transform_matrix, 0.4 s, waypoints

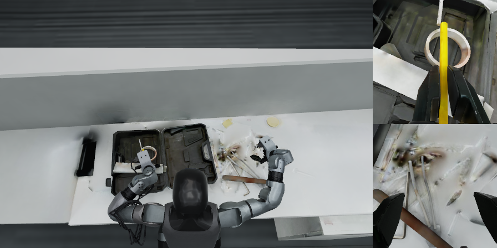R 311 -334 167, 46 30 -84, 50 -87 -4, 82. L 276 224 113, 70 27 -66, 39 -92 4, 9. Camera -117 32 1144, 51 0 -86, 2 -100 2
right matrix: 0.738 0.496 0.458 0.311 0.395 -0.867 0.304 -0.334 0.548 -0.043 -0.835 0.167; gripper: 0.082
left matrix: 0.596 0.393 0.700 0.276 0.287 -0.919 0.270 0.224 0.750 0.040 -0.661 0.113; gripper: 0.009

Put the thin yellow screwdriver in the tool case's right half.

left matrix: 0.702 0.171 0.692 0.336 0.240 -0.971 -0.003 0.071 0.671 0.168 -0.722 0.088; gripper: 0.000
